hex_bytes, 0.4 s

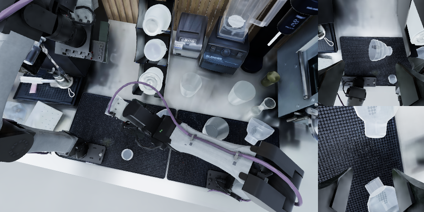R -80 656 168, -52 75 41, 41 -20 89, 68. L -204 440 309, 10 89 44, 98 -1 -21, 87. Camera 740, 0 95 32, 100 0 0

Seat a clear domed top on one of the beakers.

7F27F48C77FD7E9808379800800800800800800000
